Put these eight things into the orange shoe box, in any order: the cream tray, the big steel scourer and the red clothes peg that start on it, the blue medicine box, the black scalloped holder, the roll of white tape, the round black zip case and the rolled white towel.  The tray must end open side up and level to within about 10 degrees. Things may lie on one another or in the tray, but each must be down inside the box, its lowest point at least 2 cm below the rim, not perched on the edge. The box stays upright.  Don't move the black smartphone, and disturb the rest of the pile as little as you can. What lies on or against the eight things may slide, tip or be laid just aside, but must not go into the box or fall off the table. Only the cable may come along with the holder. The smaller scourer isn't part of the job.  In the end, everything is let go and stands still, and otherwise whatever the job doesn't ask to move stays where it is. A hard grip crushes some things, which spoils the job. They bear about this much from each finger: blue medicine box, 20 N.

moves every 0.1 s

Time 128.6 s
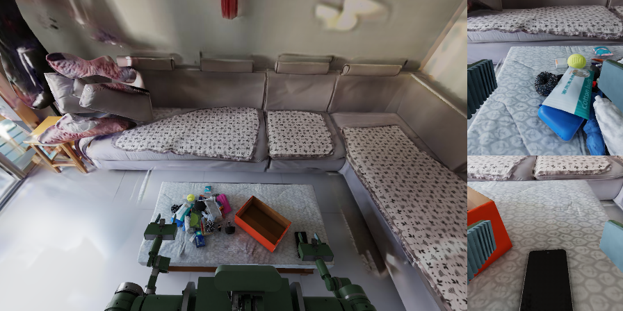C547 R612785366501540592600502499086e619780220 L410778390500534594600502500086e404790250

R489498498497504501500 L508501507493503502500
R477493497494508503500 L517505512486507504500
R462489496490513505500 L522503517483509506500
R452487495487517506500 L525503520480510507500
R446486495486519507500 L525501521480511508500
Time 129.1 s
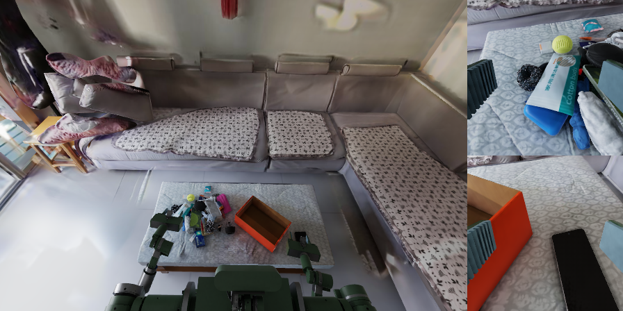C547 R595783363517557580597504476086e580783233 L420779398507560580598509485086e396789280

R444483494485519507500 L524500521480511508500
R443483493485520507500e415469543 L525500521479511507500
R444484493485521507500e470497561 L525499521479511507500
R451485495487517505500 L525499521480511507500
R458483498489514503500 L526502520479511507500
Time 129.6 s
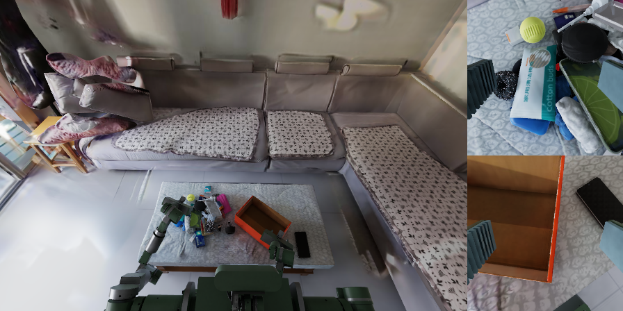C547 R567778359533580551583502444086e548776260 L433780409510587549591511461086e397775321

R468487498492511503500e504504561 L526502519479511507500
R476489500495508503500e505501548 L526499520480511507500
R488494500498505501500 L524501519480511507500
R497496501 L523504517479511507500
R500497501e513506515 L514509510482509507500
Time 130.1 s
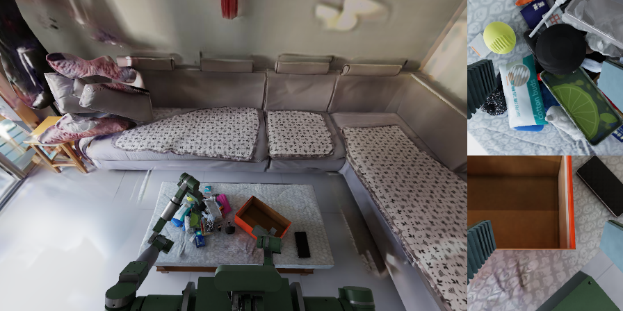C547 R559775358536584540576498435086e549777277 L446782419504599512580504441086e409754347

R500498501e516508517 L505515502485508506500
R501498502 L502511498491504503500e501485510
R500498501 L501502499e496494504
L500501498
L500502498
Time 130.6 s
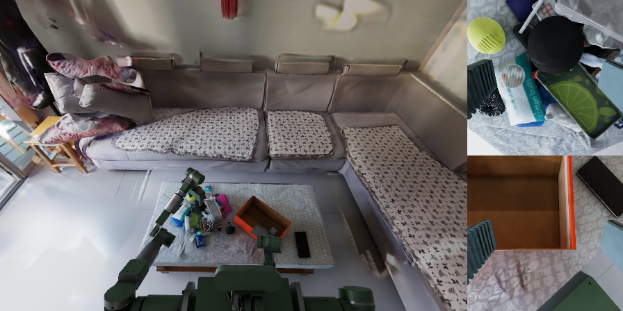C547 R559775358536584541576499435086e552778280 L447785419500600501577501436086e411748352

L501502498
L500502497
L500502498
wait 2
L504511500
L507521500
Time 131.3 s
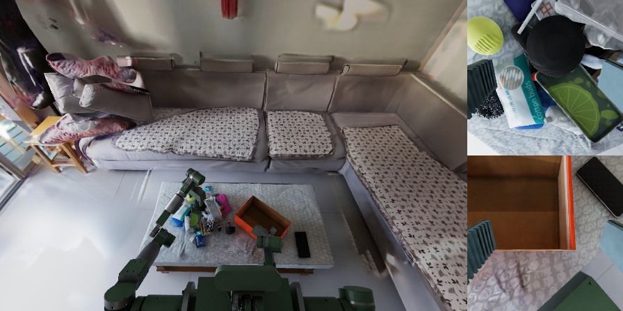C547 R559775358536584541576499435086e552778281 L447788419500600501577501437086e412748351

L509527499500501499500
L510530499
L506526499
L503520499
L501518499
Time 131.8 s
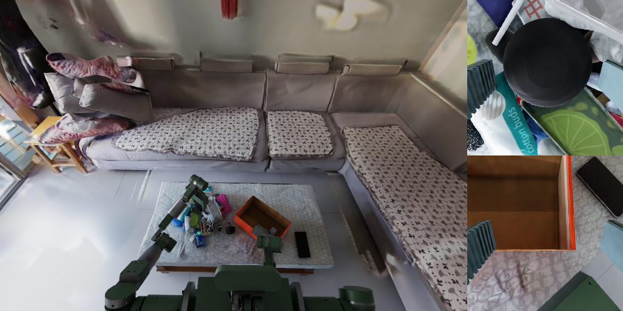C547 R559775358536584541576499435086e552778281 L450801419501600501577500436086e413753348

L500518500
L500510500500500500494
L500502499500500500494
L500500500500500500488
L500501500500500500488
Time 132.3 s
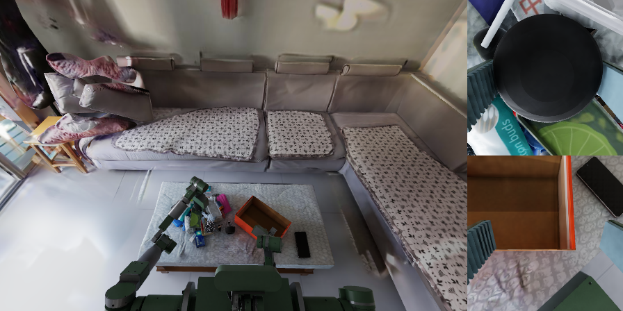C547 R559775358536584541576499435086e552778281 L450805419501600501577500436076e413754347

L500500500500500500488
L500500500500500500494
L501500500500500500494
L500489500500500500494
L500478500500500500504
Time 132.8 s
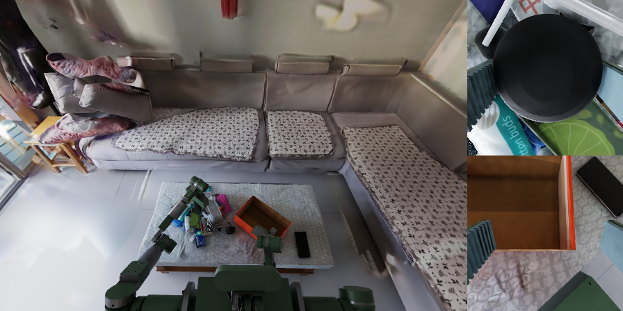C547 R559775358536584541576499435086e552778281 L450803419500600501577500436075e413754348

L500468500
L500462500
L500467501
L500474501
L500485501
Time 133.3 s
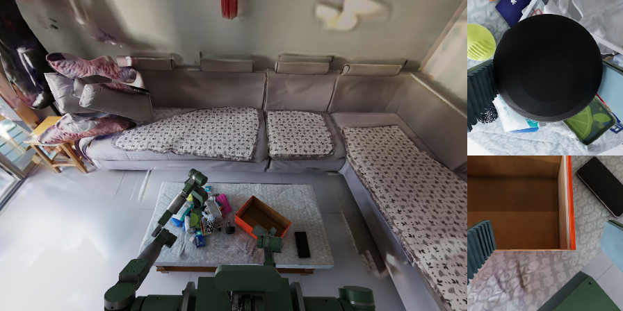C547 R559775358536584541576499435086e553778281 L450787419500600501577500436075e414748352

L500496501
hold
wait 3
L509492498500499500500
L517485497501497499500
L533490495503494499500
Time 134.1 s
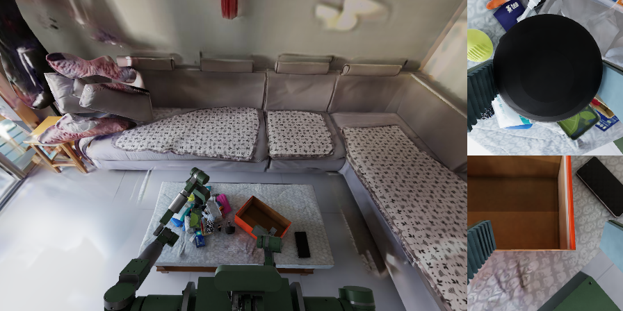C547 R559775358536584541576499435086e553778281 L456782418501600502579500439075e418747352

L547497492504492499500
L555499490505492498500
L557500490505492497500
L560500490504492497500e533501495
L560500490504491498500e532497496
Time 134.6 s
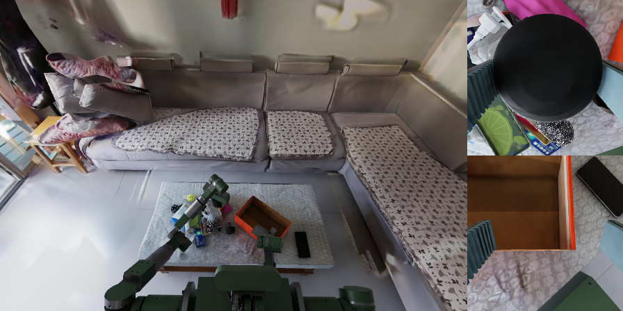C547 R559775358536584541576499435086e553778281 L485782413504599511589501454075e436749349

L559499490505491498500
L558498490505492498500
L558500489504492498500
L558500489504491498500
L558499489504491498500e529485498
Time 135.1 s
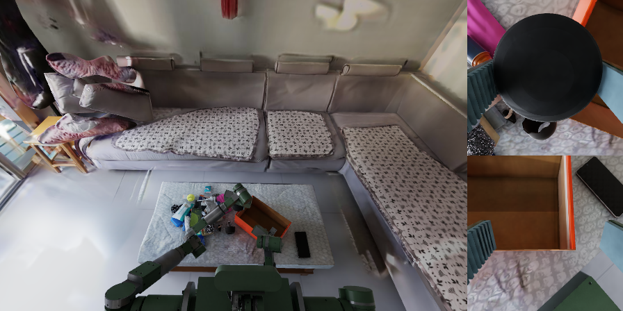C547 R559775358536584541576499435086e553778281 L517782407505598520596501470075e455746344

L560498489505492497500e527480500
L552506491505492498500
L547513492504492499500
L529526495502496499500
L510539498
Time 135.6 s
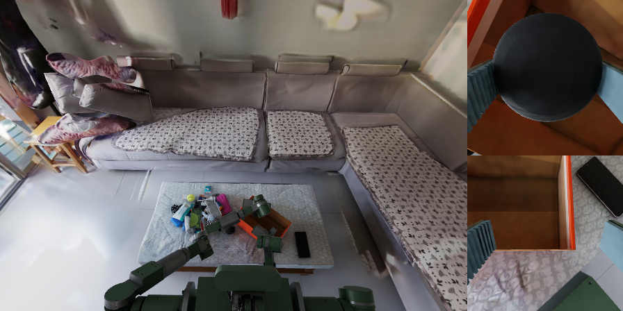C547 R559775358536584541576499435086e553778281 L540790403506596527598499482075e466740342

L502542499
L500541499
L500532499
L500524499
L500518500
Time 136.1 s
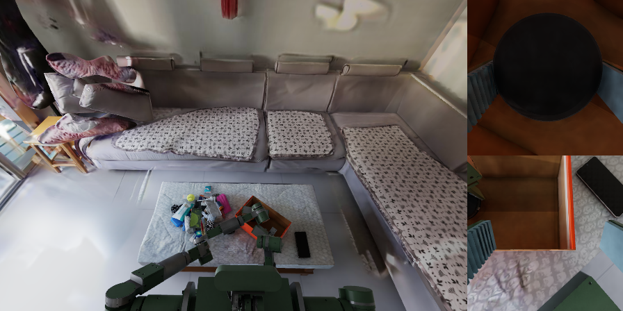C547 R559775358536584541576499435086e553778281 L540808403505596527598499482075e466746339

L500515500
L500508500500500500514
L500502500500500500511
L500500500500500500505
hold
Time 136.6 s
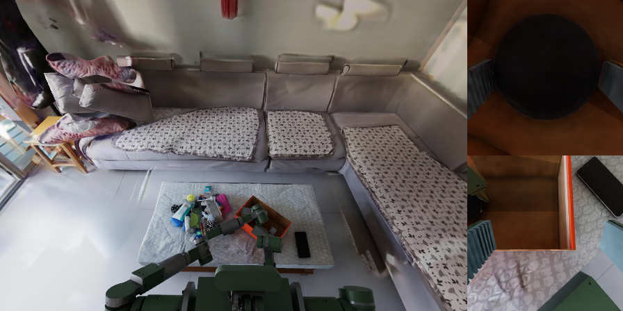C547 R559775358536584541576499435086e553778281 L539811403505596527598500482086e466746338

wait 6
L500488500
L500476500
L500465500
Re506502506 L500457500
R489501501500497501500e504501505 L494450501
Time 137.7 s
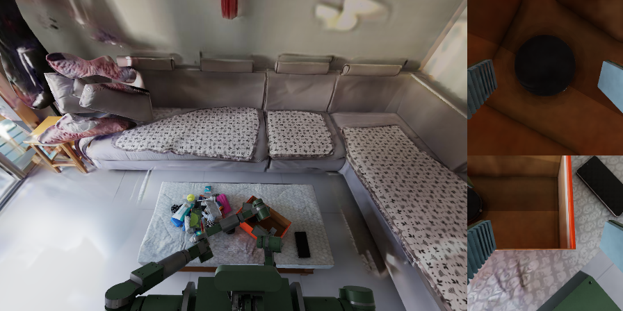C547 R558775358536584541576499435086e553778282 L539794402505596527598500482086e465743341

R478501502500494500500 L487445501501502500500
R463503502499490500500 L477463500500513500494
R452504503499487500500 L469484500499524500494
R445505503500485500500 L460497500499526501490
R442506504499484501500e497497508 L453503501499525501491
